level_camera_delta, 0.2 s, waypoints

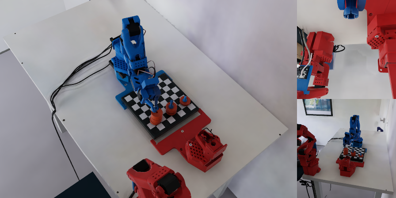R 15 813 527, 32 25 -91, 94 5 35, 8. Camera 931, 1 82 57, 100 -1 0

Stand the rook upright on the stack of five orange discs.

R506503505495499493495
